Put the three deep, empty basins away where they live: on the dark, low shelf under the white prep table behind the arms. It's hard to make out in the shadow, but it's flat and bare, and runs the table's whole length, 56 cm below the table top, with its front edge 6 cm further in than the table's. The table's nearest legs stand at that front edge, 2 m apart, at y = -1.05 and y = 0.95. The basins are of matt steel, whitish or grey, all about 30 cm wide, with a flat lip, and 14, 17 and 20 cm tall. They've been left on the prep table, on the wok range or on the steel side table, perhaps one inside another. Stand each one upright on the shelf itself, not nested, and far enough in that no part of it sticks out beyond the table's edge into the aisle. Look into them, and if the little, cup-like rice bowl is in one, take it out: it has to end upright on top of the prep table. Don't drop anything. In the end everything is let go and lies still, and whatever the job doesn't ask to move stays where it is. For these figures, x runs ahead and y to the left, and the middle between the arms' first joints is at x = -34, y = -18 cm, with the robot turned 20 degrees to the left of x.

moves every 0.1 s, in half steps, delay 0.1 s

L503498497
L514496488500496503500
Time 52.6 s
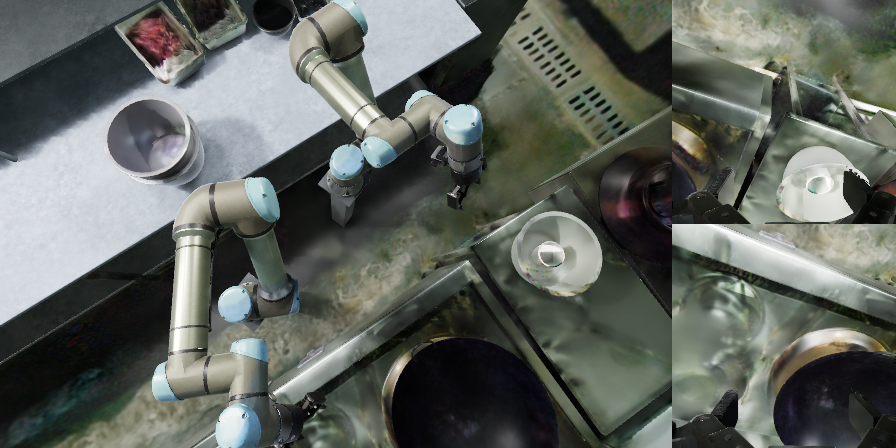C580 R484738165539588473561497579088 L593737311537589473560500580088

L532490475500492506500
L551486463502488510500
L569488452502484513500
L587494441503480514500
L606504435503478517500
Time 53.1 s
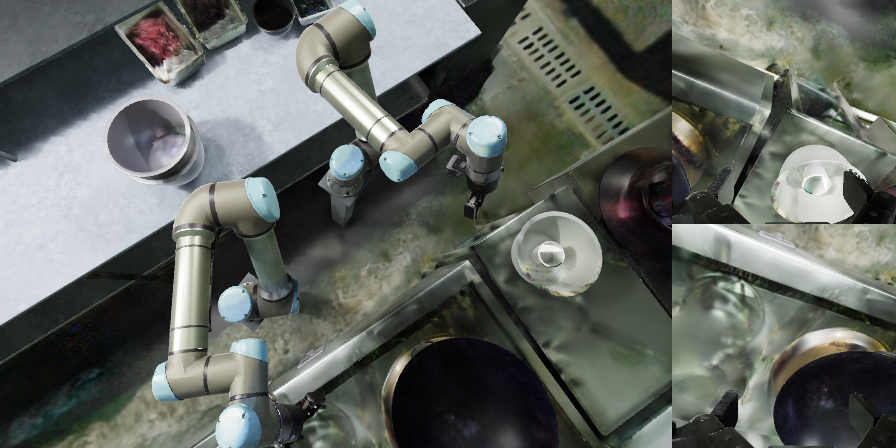C580 R484738165539588473561497579088 L605735302532592477552503585088

L625516430504476520500
L642534432502474521500
L653552435502472521500
L665572443502470521500
L669590452502470521500
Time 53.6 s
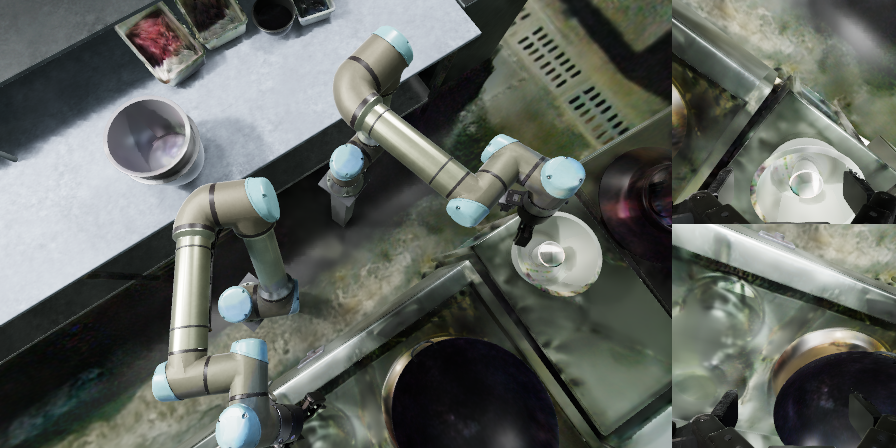C580 R484738165539588473561497579088 L637743287521597485532508594088

L670610464502470521500
L663624477502472521500
L655634488501472520500
L640636502499474518500
L625632509501476517500
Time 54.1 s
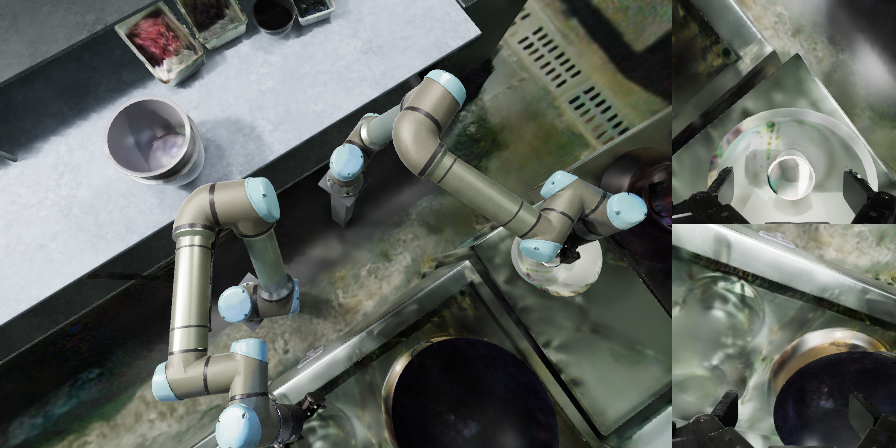C580 R484738165539588473561497579088 L674771282508599489509510599088

L605622516501478514500
L584604518500482511500
L560582517500486508500
L537550510500492506500
L514524505
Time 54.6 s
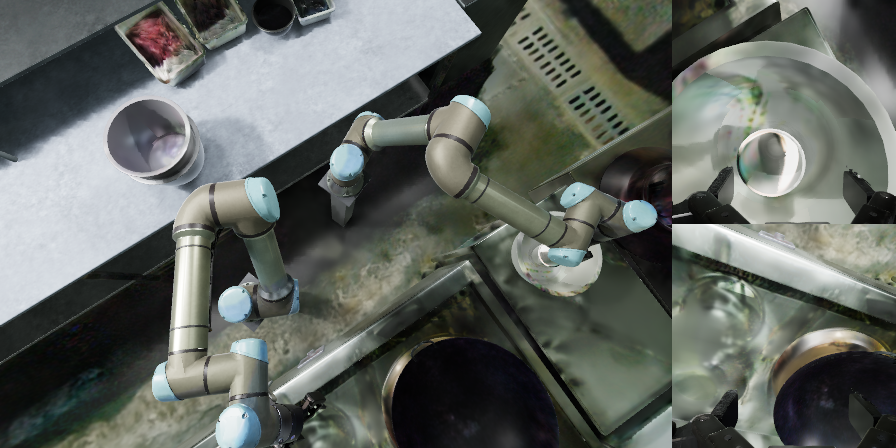C580 R484738165539588473561497579088 L692793285501599490495510599088

L503508503
hold
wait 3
L504512504500500500491
L507522504500500500491
L509532505500500500483
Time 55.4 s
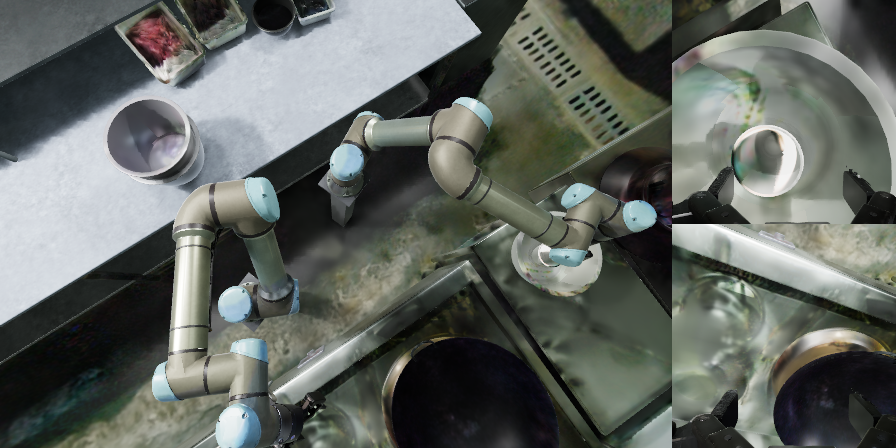C580 R484738165539588473561497579088 L693795285501599490495510599080

L509534505500500500491
L507534507500500500483
L509534505500500500490
L509532505500500500483
L509534505500500500491
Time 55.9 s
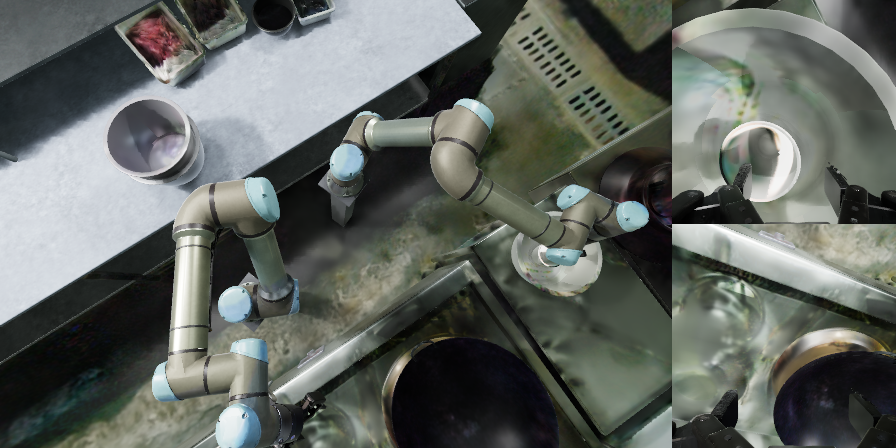C580 R484738165539588473561497579088 L695802287501599490494510599061

L507532507500502500483
L509534505500502500490
L506532503500500500490
L501534501
L499534501
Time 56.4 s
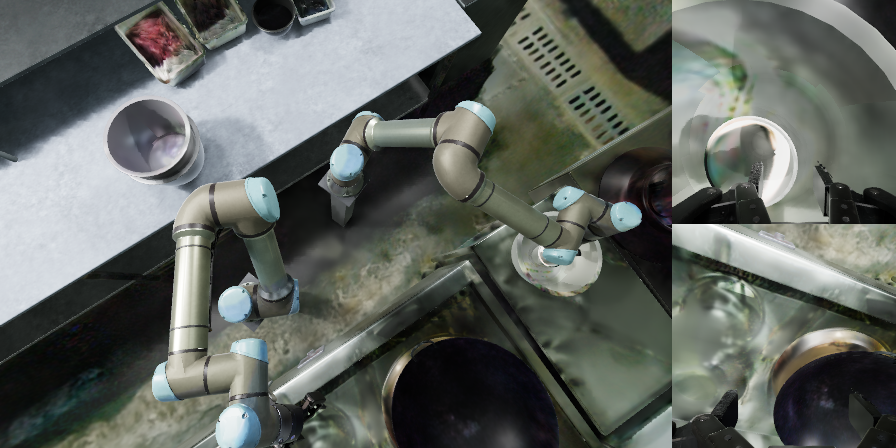C580 R484738165539588473561497579088 L696809287501599490494510599043

L500534500
L500534500
L500530500
L500524500
L500520500499500501495
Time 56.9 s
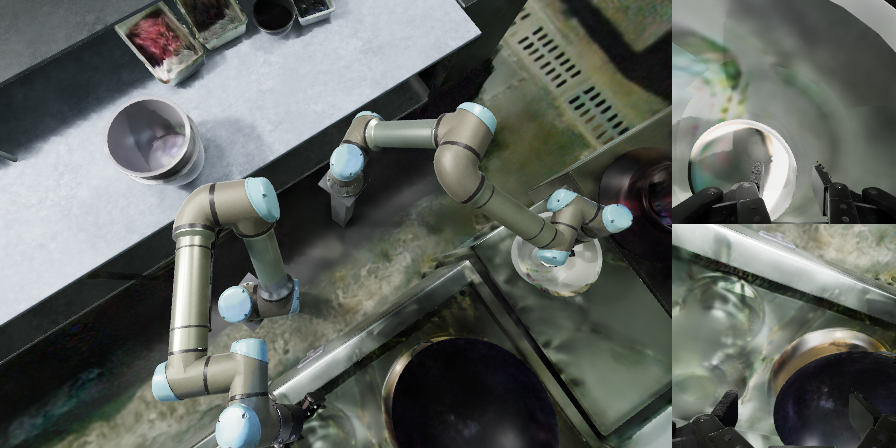C580 R484738165539588473561497579088 L696815287501599490494510599043

L500520500499500501495
L500522500501500501495
L500516500
L500516500
L499514499
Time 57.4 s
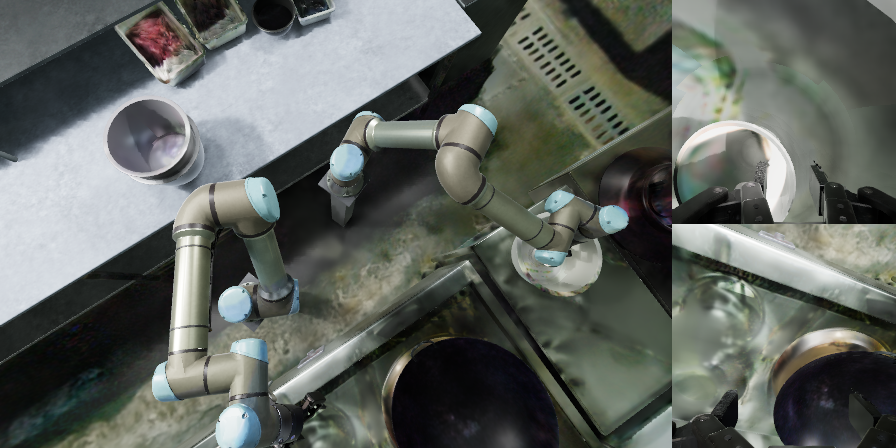C580 R484738165539588473561497579088 L696819288500599490494510599038

L499516499
L499514499
L500512497
L499510499500502500462
L499506499500502500462
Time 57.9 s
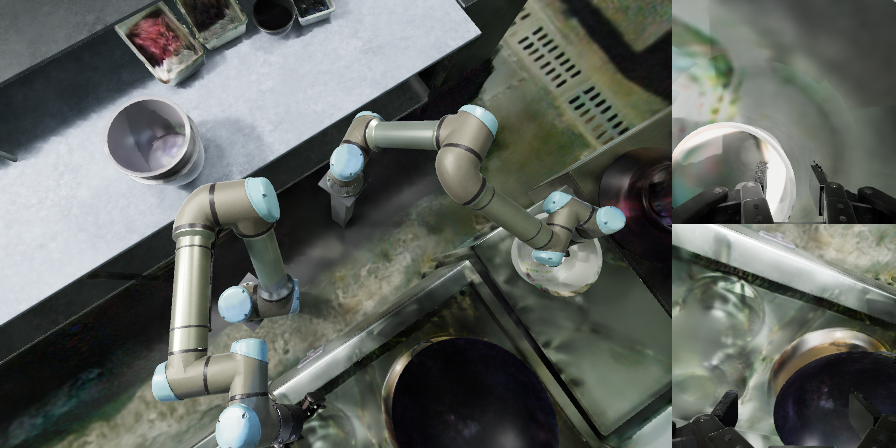C580 R484738165539588473561497579088 L696821288501599490494510599038

L499502499500502500463
L500500497500500500478
L499500499500500500492
L500500500500500500492
L500502500500500500492
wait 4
L500490500
L500476500
L500466500
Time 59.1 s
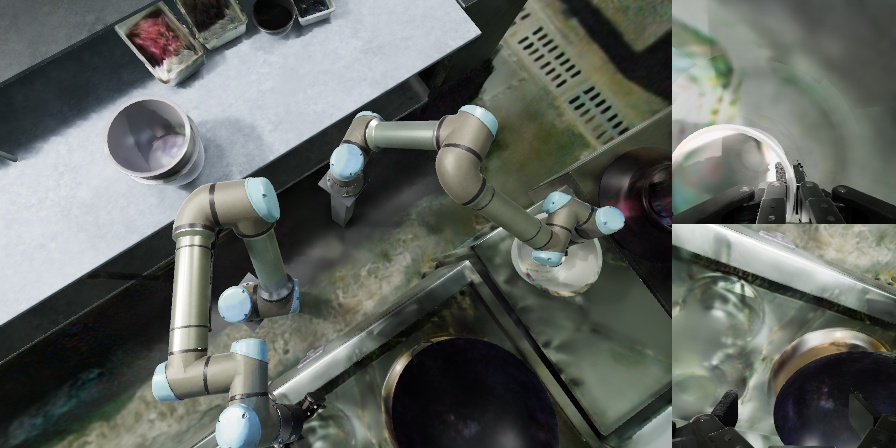C580 R484738165539588473561497579088 L696821288500599490495510599007

L501472499500500500493
L501482499499500499494
L501492499499500499494
L501494499
L501492499
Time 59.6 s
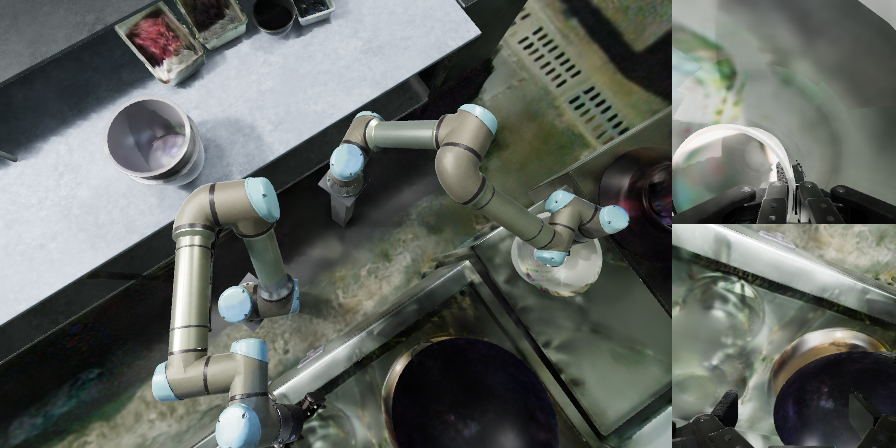C580 R484738165539588473561497579088 L696818288500599490495510599007

L501494499
L501494499
hold
hold
hold
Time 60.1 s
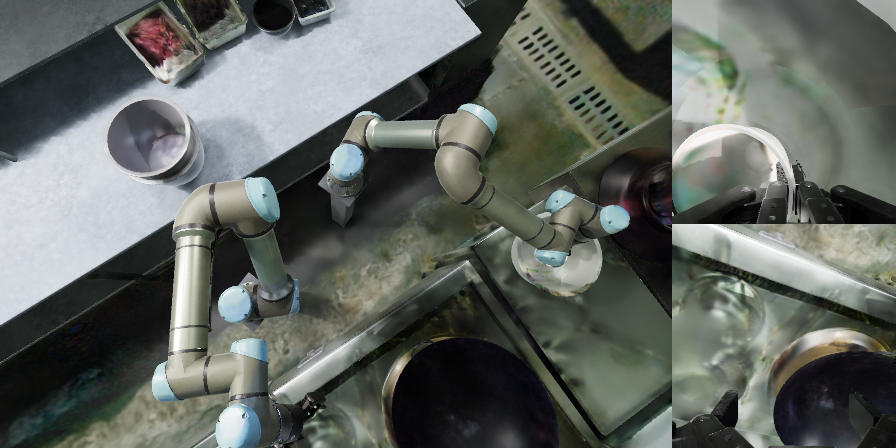C580 R484738165539588473561497579088 L696817288500599490495510599007

hold
L501476499
L508420497
L511350494
L506306497
L493310505
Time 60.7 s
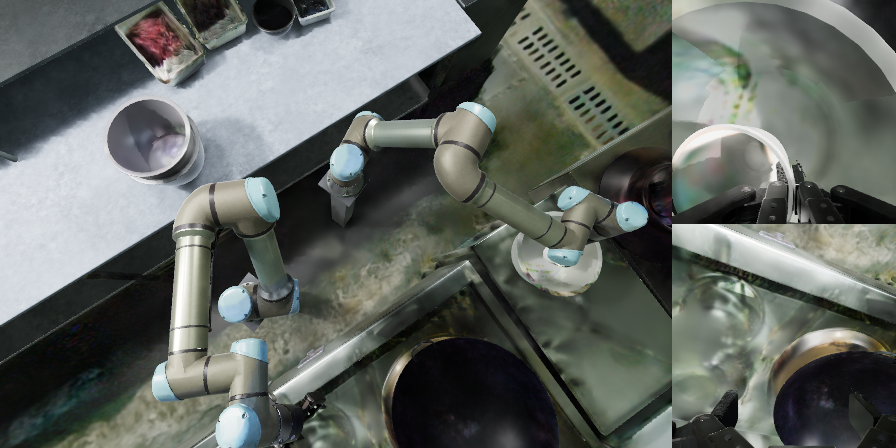C580 R484738165539588473561497579088 L698795287500599490495510599007

L488364508
L493436505
L499486501
hold
hold
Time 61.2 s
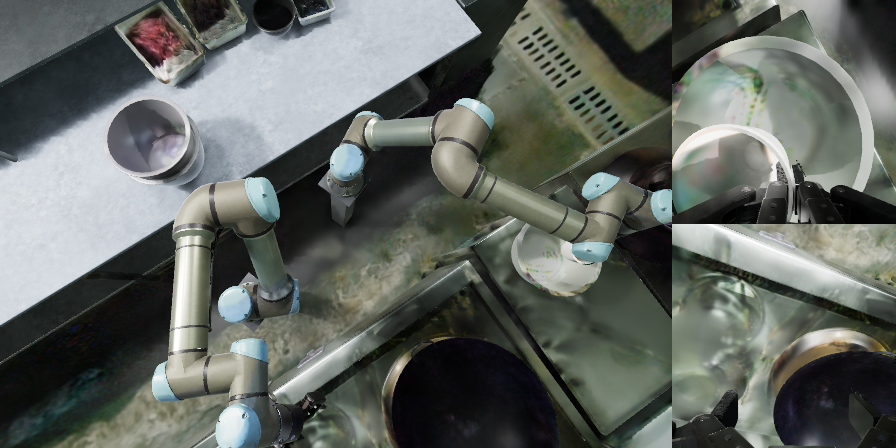C580 R484738165539588473561497579088 L696778287501599489495511599007

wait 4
L498500520501498501494
L491494571503492503494
L477484645506484503494
L457474711509474502494
L429472756509468502494
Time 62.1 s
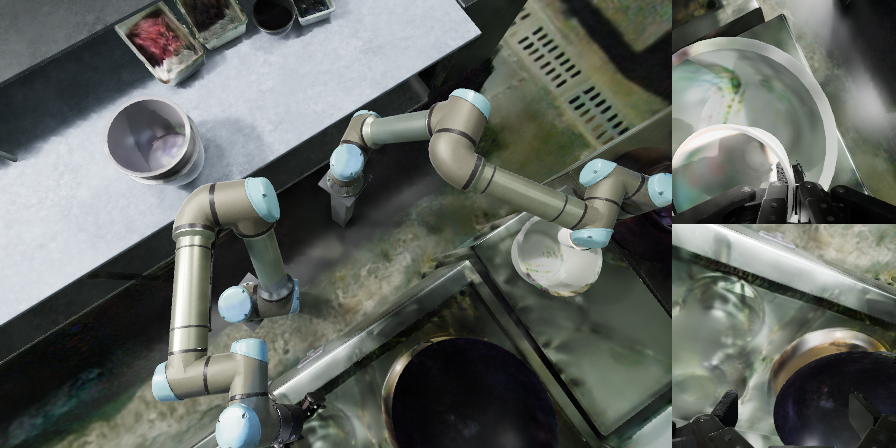C580 R484738165539588473561497579088 L693776309499600493486507599007

L398478779510464504494
L365486781510464507494
L342496762510464507494
L332504731509466508494
L340508687509470505494
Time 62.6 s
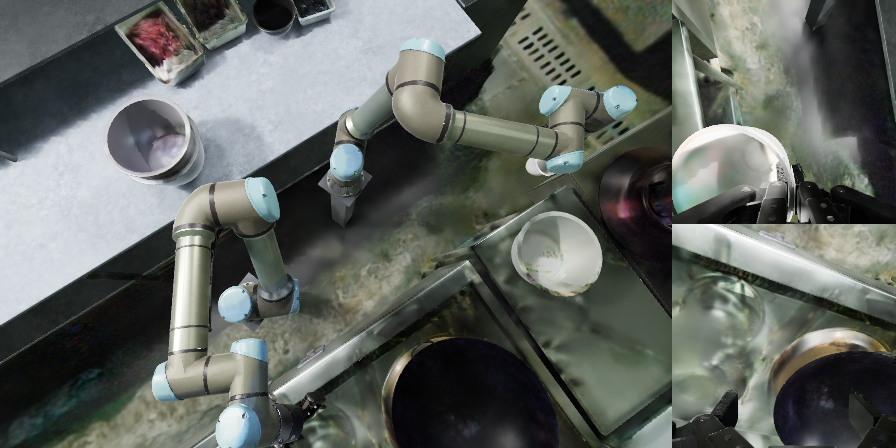C580 R484738165539588473561497579088 L662775370495600500459498591007

L367512638506476505494
L411508581503486503494
L460502534500494500494
L490498507
hold
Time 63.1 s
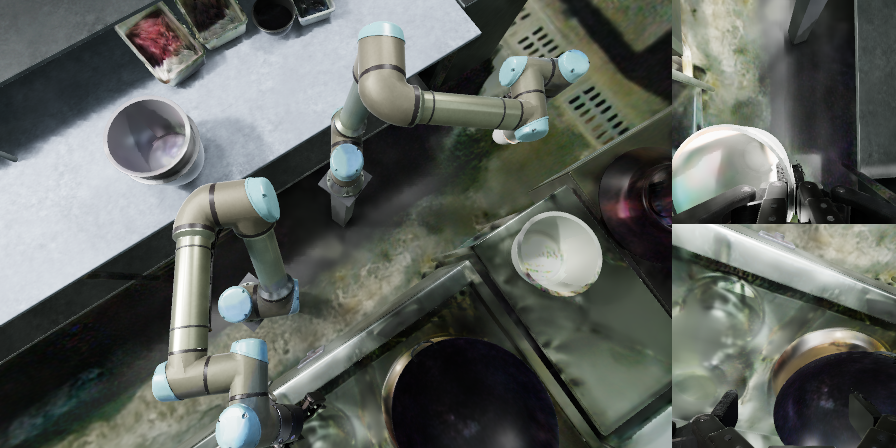C580 R484738165539588473561497579088 L644777389493600502449495586007

hold
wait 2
L500502511500496500494
L502514545499488499494
L501528599497476497494
L496546652497466494494
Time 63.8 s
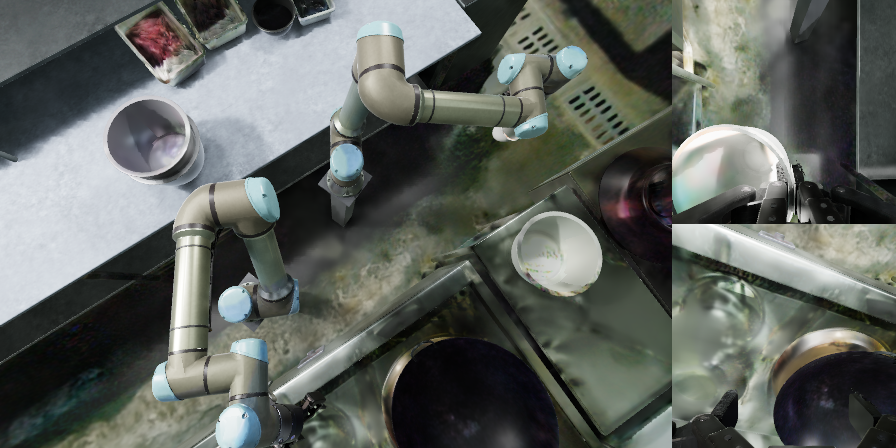C580 R484738165539588473561497579088 L644778397494600501444496582007

L481560697495456493494
L458570734494448492494
L428580760494442492494
L395586776495438490494
L362586776497438489494
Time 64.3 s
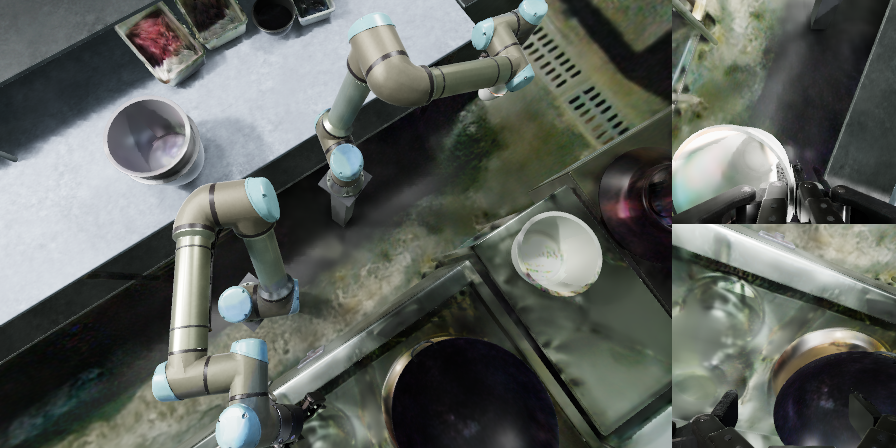C580 R484738165539588473561497579088 L632794450501600496415503553007

L400556672498460493494
L383558662498460493494
L358564668500456492494
L370558649500462494494
L370552622500468494494
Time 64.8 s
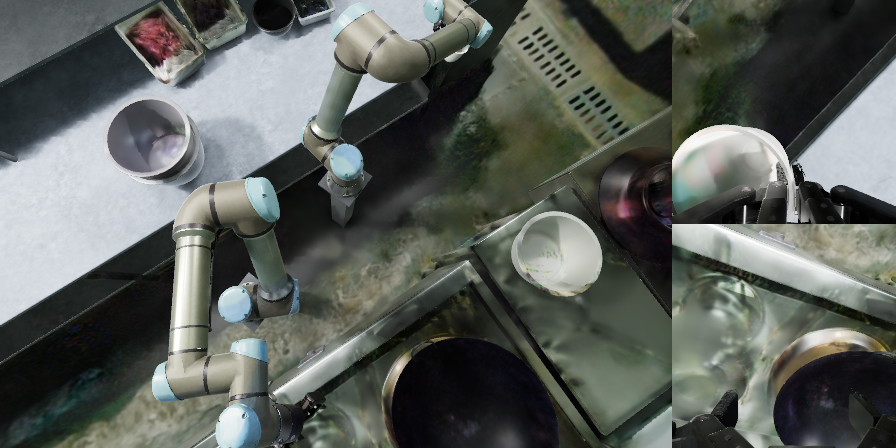C580 R484738165539588473561497579088 L601808493510599497402510519007

L359552614500466494494
L317562639501458493494
L361548595501468493494
L410532556501480496494
L460516523500492497494
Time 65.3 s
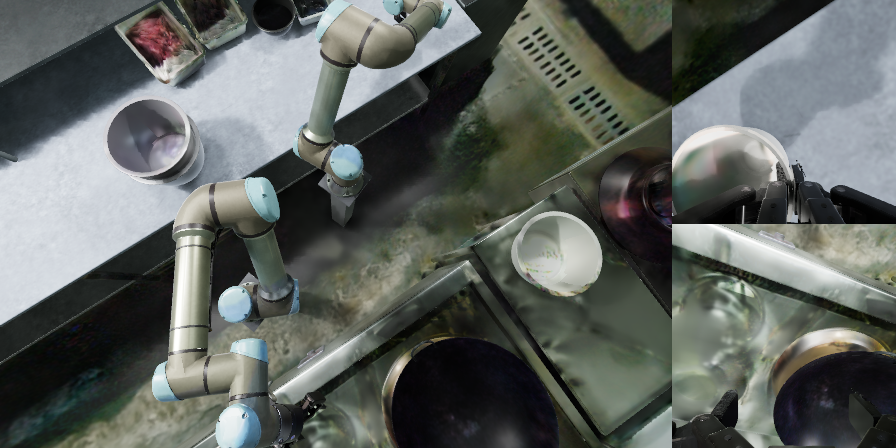C580 R484738165539588473561497579088 L571818516515599501401515496007

L490508505
L500506500
L500504500
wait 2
L500510500
L500516500
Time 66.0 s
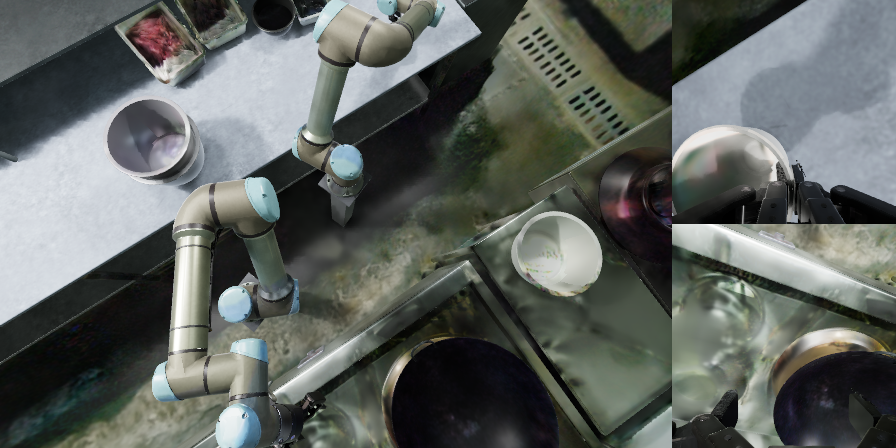C580 R484738165539588473561497579088 L570819516515599501401515495007

L500522500
L500522500
L500522500
L500520500
L499514499499500501526
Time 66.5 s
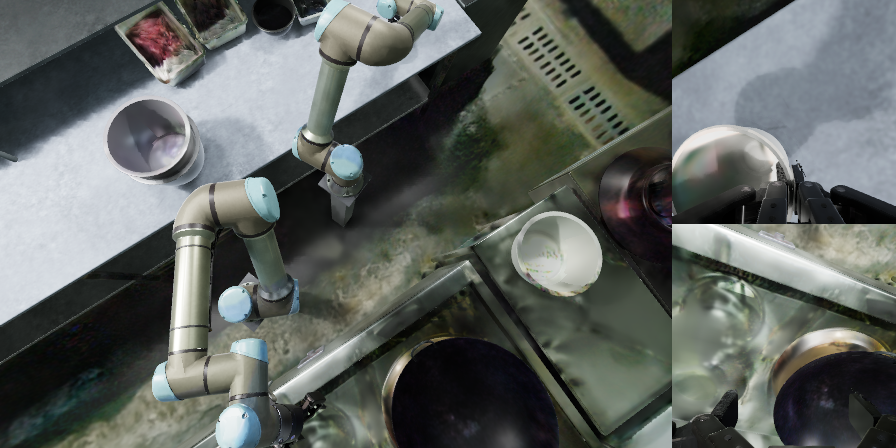C580 R484738165539588473561497579088 L570824516515599501401515495007

L499506499499500501526
L500502500500500500526
L501500501500500500515
hold
hold
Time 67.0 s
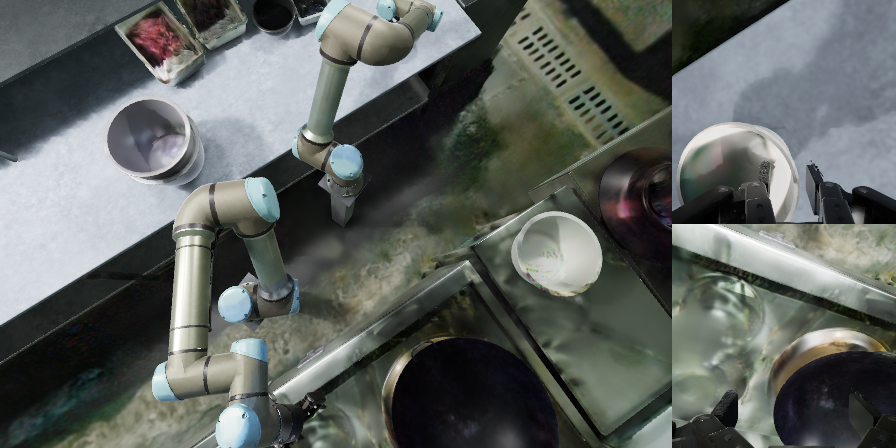C580 R484738165539588473561497579088 L570825516515599500401515495032

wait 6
L499490499
L499482499
L496474499
L497470500
L494470500501500499506
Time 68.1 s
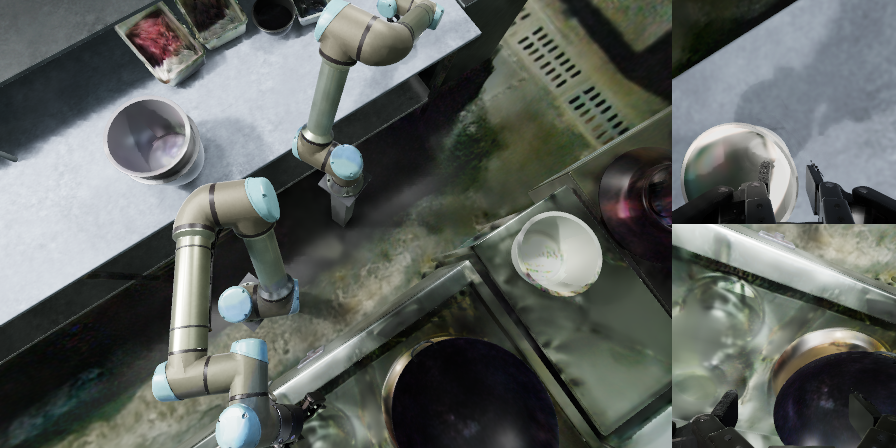C580 R484738165539588473561497579088 L570822516515599500401515495032

L494470500501500499506
L494472500500500500508
L496472499
L496472502500500500507
L496472502501500499506
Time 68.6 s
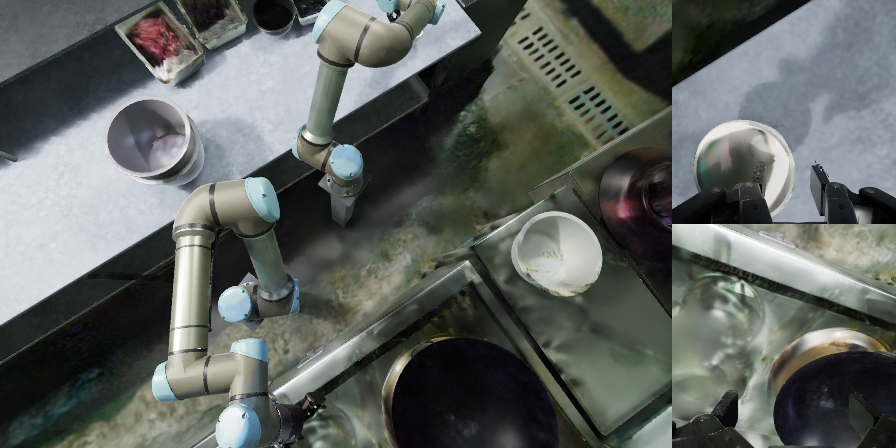C580 R484738165539588473561497579088 L569816516515599500401515495040

L494474500501500499510
L496474499500500500506
L494474500500500500510
L496474502500500500506
L494482500500500500506
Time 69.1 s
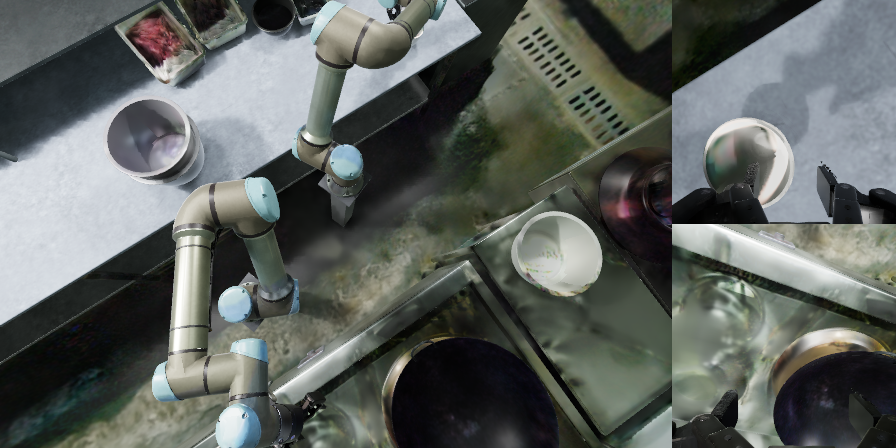C580 R484738165539588473561497579088 L568811516515599500401515495055

L497490500
L497494500
L500496500
L500496500
hold
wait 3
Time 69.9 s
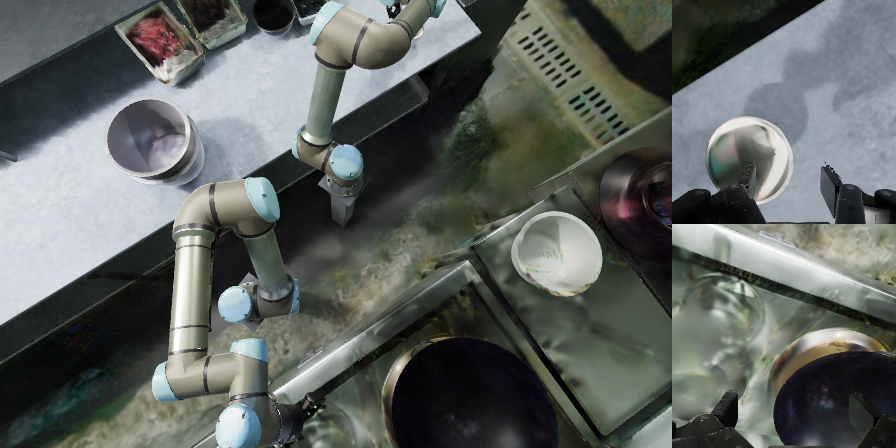C580 R484738165539588473561497579088 L568810516515599500401515495056

hold
L554466474502508491500
L650402418503524476500
L687376389503532470500
L620420423501522482500
L534480475498508496500
L501504499
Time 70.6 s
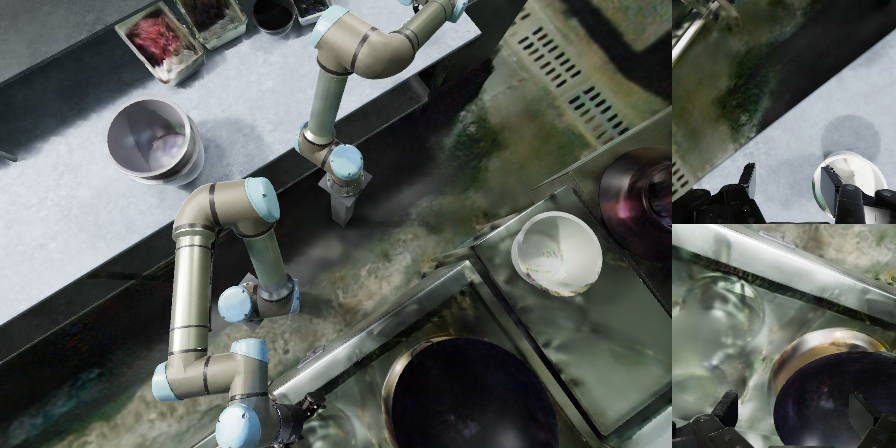C580 R484738165539588473561497579088 L593793502528596498405528509056

L500504500
L500504500
L500506500
L500504500
hold
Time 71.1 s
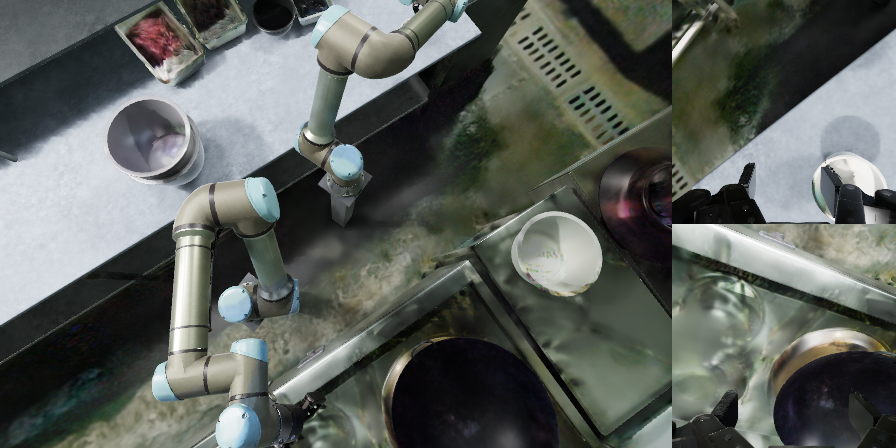C580 R484738165539588473561497579088 L593793502528596498404528510056

hold
L512502492
L547502476501508499500
L600502445500518497500
L651500411498530496500
L692500372498538496500
L719500334497546494500
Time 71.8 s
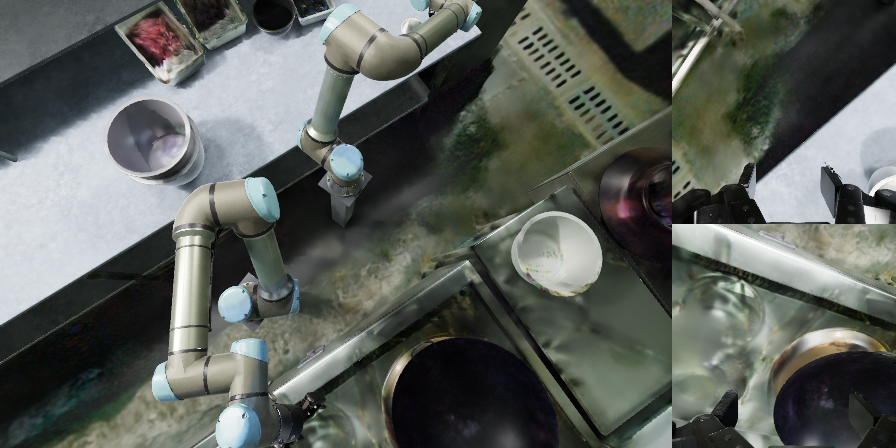C580 R484738165539588473561497579088 L617794487529595493408530524056

L733500293498552493500
L652498357498534496500
L648498329498536496500
L659500282496542496500
L640500302496538496500
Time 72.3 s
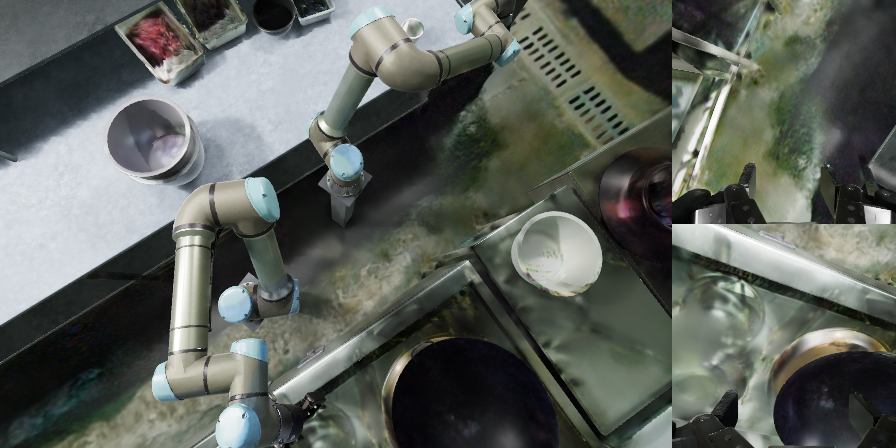C580 R484738165539588473561497579088 L659794444528594481422534553056

L622500289497538494500
L619500245497544494500
L602500272496540496500
L576498273494538497500
L562500244494542497500
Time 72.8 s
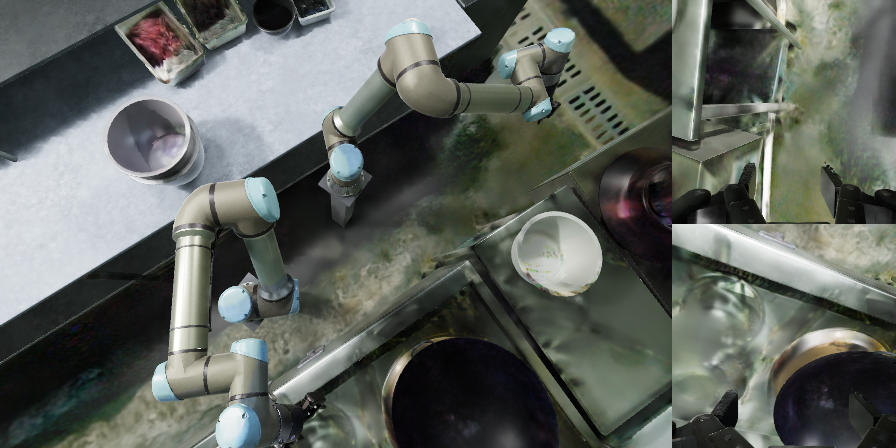C580 R484738165539588473561497579088 L682794398524592470442538571056

L552500270497538497500
L529500289497534497500
L514498279497534497500
L509498217494544497500
L493500270496536499500
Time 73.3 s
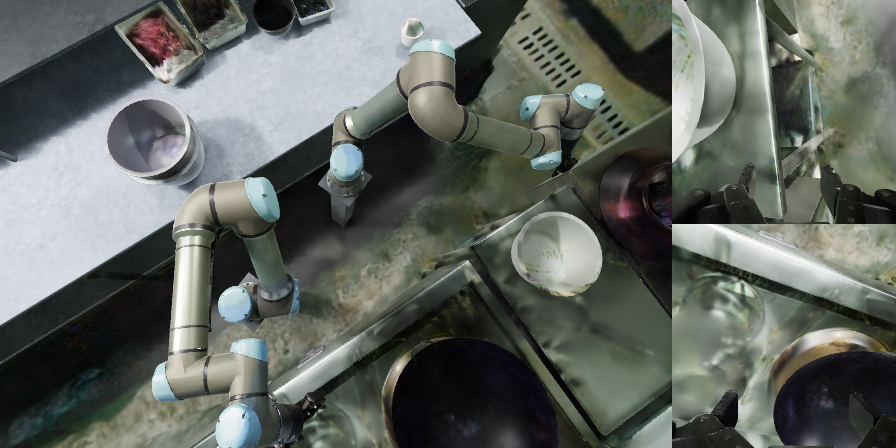C580 R484738165539588473561497579088 L690794339514591461468542585056

L486500326496526499500
L487500393499516499500
L494498454499506499500
L498500487
L501500499
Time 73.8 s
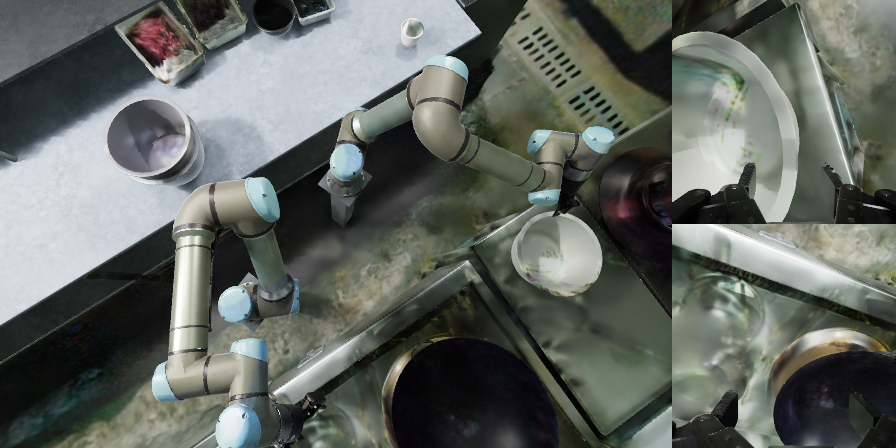C580 R484738165539588473561497579088 L688794315510590457480544588056

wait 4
L500508497501500501500
L501516493504500501500
L501524490506500503500
L502524489507500501500
L501524490507500501505
L501524490507500501505
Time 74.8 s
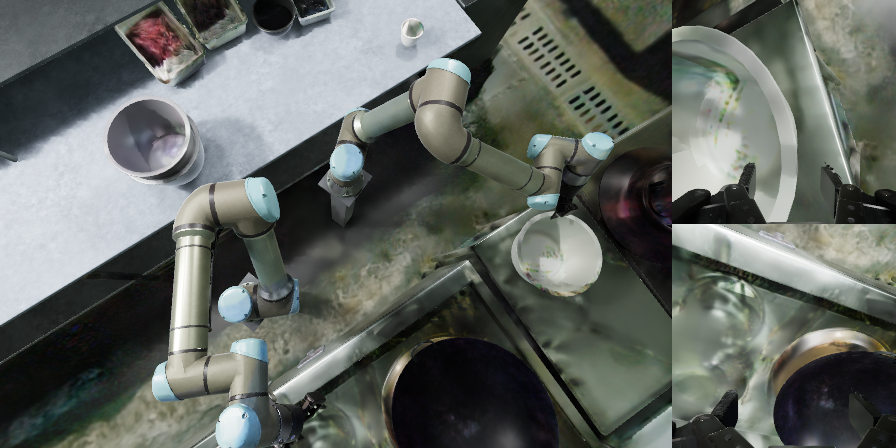C580 R484738165539588473561497579088 L688798313509592461479540589056

L501526490506500503506
L501526490506500503500
L504526490
L501528490504502501500
L504530490504502501493
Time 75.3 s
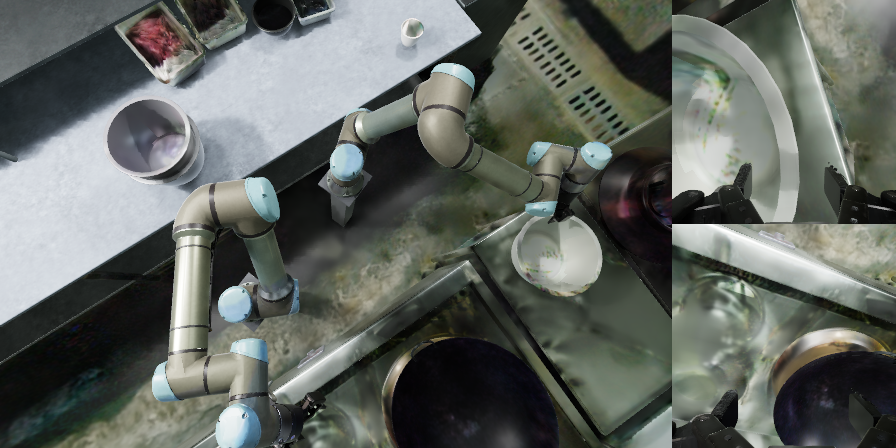C580 R484738165539588473561497579088 L689804312508593465479536591062

L501532490506500500493
L504532490506500500489
L501530490
L501530490504500501493
L501526490
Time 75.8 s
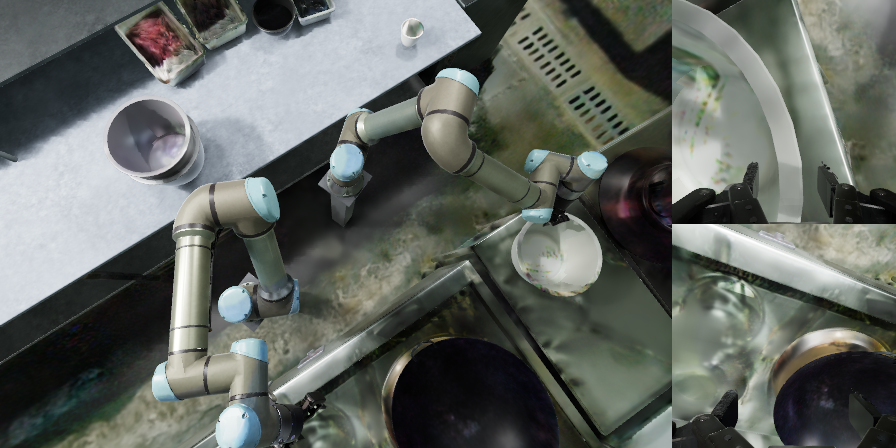C580 R484738165539588473561497579088 L689811309508594468479533592051

L498522493503500503500
L500520494
L500520494504500501500
L501520493
L500514494
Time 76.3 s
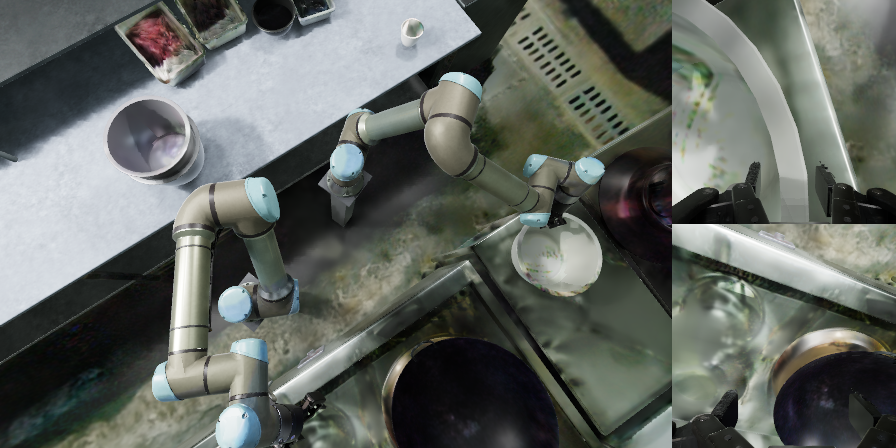C580 R484738165539588473561497579088 L690816308507595470478530593048

L499508499501500501460
L499504499501500501460
L499502499501500501460
L501500499500500500468
L500500500500500500482
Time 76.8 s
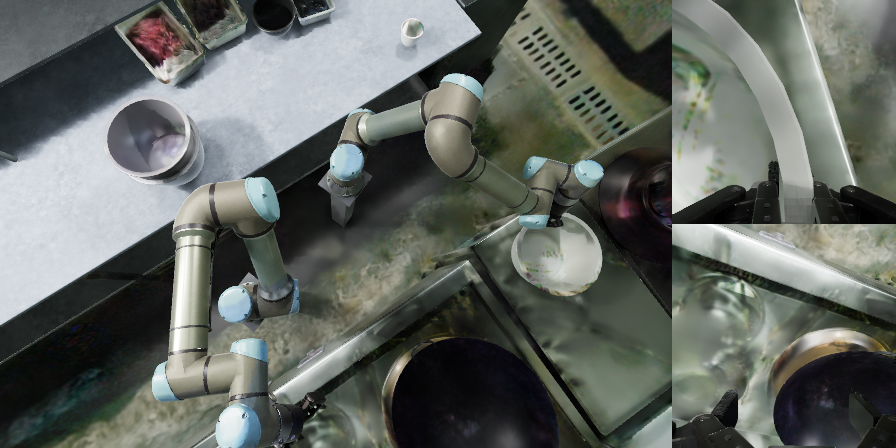C580 R484738165539588473561497579088 L689817308507595471478530593018

L500500500500500500482
L500500500500500500482
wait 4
L500488500
L500476500
L500470500
L501464499
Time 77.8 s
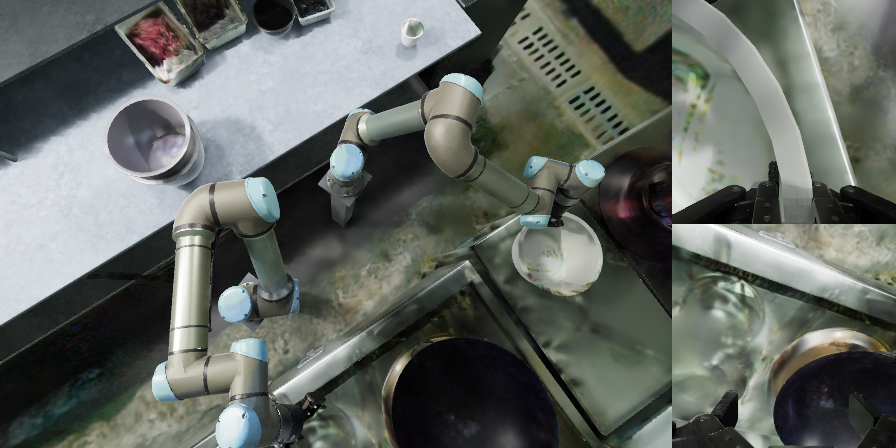C580 R484738165539588473561497579088 L689815308506596471478529593018

L501462499
L501464499
L501476499
L501488499
L501492499
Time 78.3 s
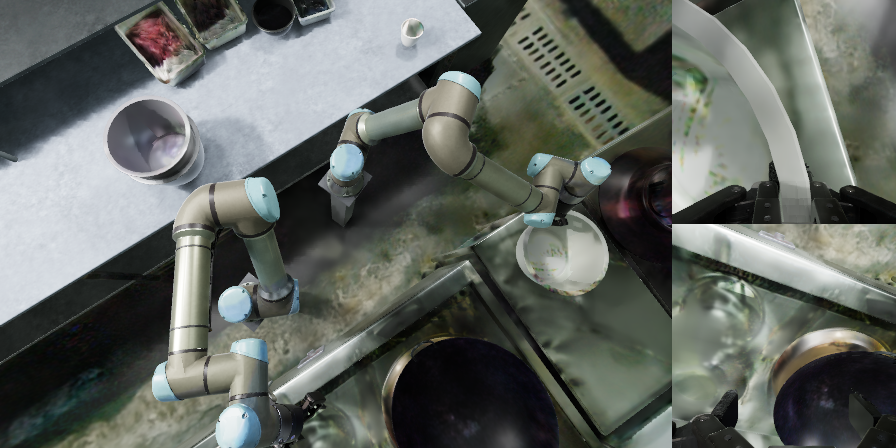C580 R484738165539588473561497579088 L689810308506596471478529593018

L501492499
L501492499
L501494499
hold
hold
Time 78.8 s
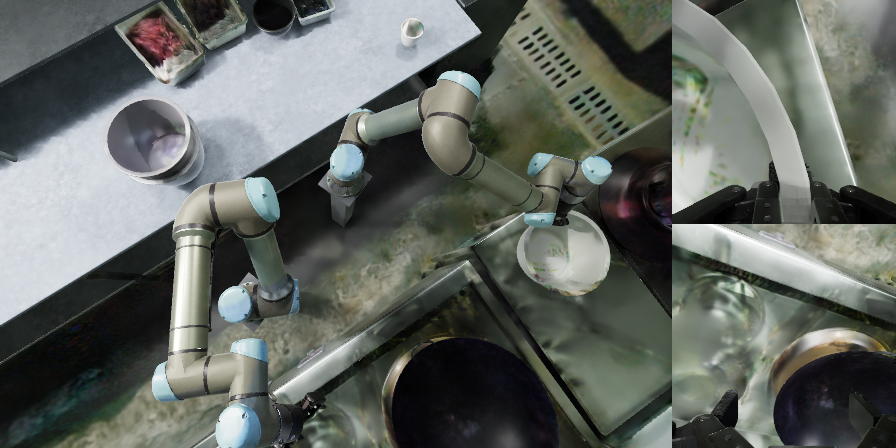C580 R484738165539588473561497579088 L689809308507595471478530593018

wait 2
L496500510
L483498536496496499490
L462496574494492497490
L439494607491486498490
L417494628490482496490
L398496640488480495490
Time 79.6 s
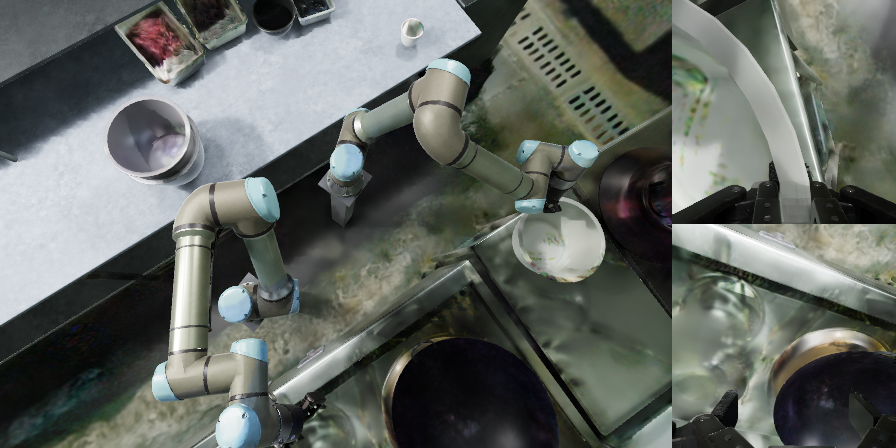C580 R484738165539588473561497579088 L680808324511594467472535590018

L378500643487478493490
L365504637487478493490
L359506623488478492490
L364510603490482493490
L377512583491484495490
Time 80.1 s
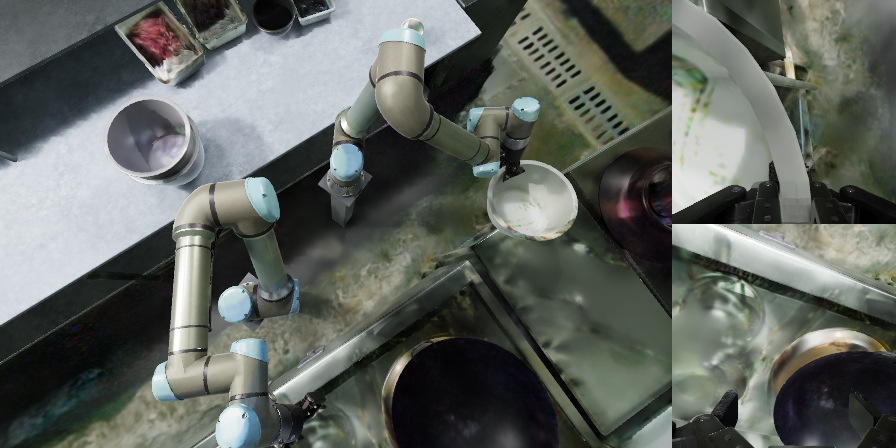C580 R484738165539588473561497579088 L650808353522589461460545580018

L402512559493488496490
L438508535496492496490
L472506515
L493504505
hold
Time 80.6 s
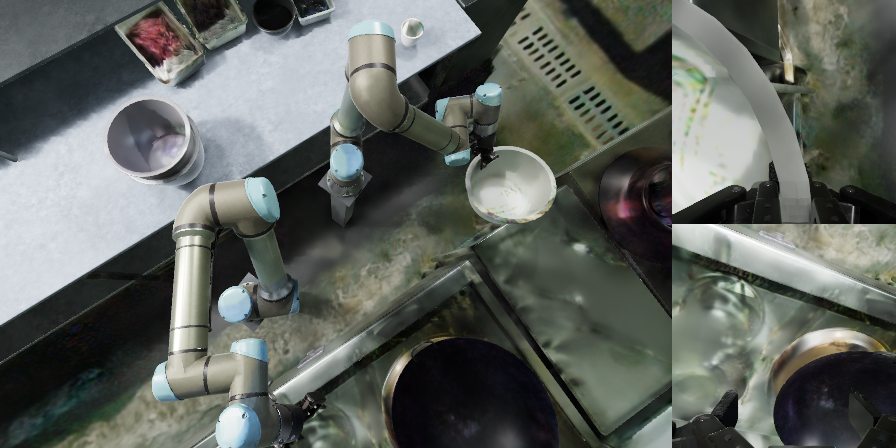C580 R484738165539588473561497579088 L637810361526587459457549576018

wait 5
L502504504501498501490
L505510513500492503490
L511522526500484506490
L517534540500476508490
L523548554502470513490
L524560568501462514490
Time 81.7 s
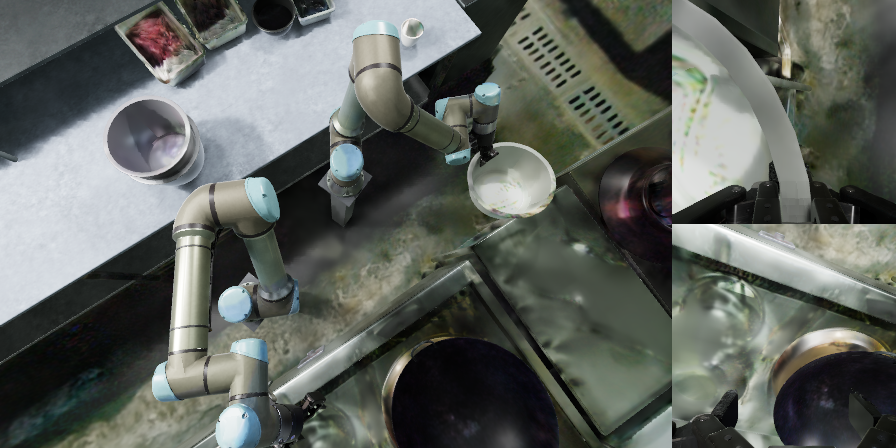C580 R484738165539588473561497579088 L639816368527589463445546570018

L524572583501454514490
L522584594501446517490
L520594605502442518490
L513604616501436520490
L503614626499432518490
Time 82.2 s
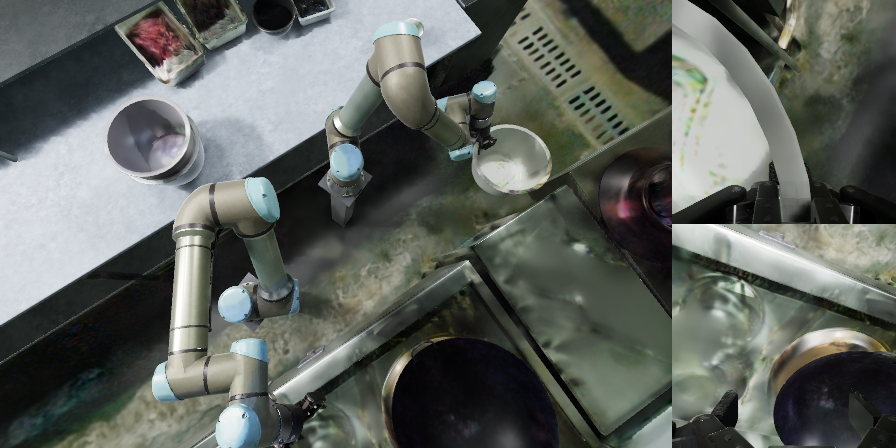C580 R484738165539588473561497579088 L643835389527593475416536540018

L494622633499426518490
L481630638501424517490
L469636640502420518490
L454642640502418515490
L439644640502416515490
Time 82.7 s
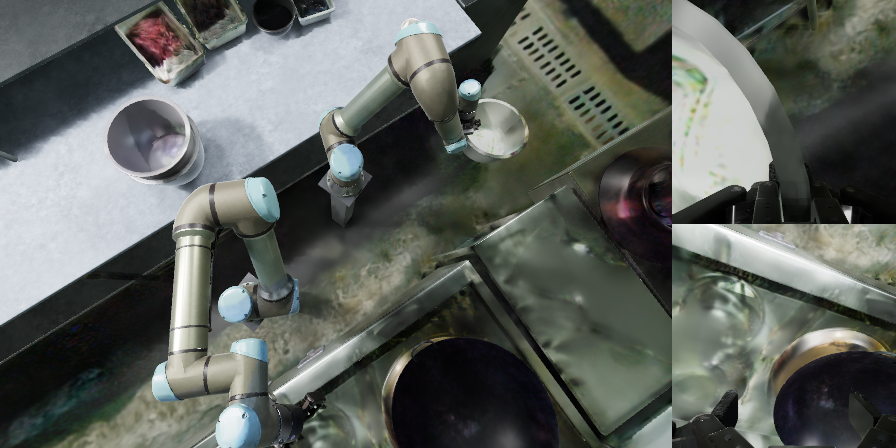C580 R484738165539588473561497579088 L638865421524597492404522483018

L423646636502414513490
L409646631502414513490
L394648623503414511490
L384646613506414511490
L374642601507416510490
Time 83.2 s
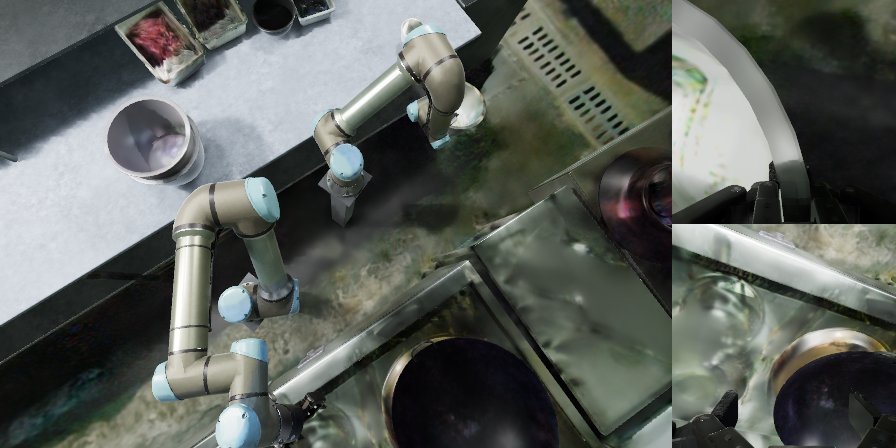C580 R484738165539588473561497579088 L616899450514599508435515426018

L366634589507418507490
L359628576509420505490
L355622562510424504490
L355614551510428504490
L359604538509432502490
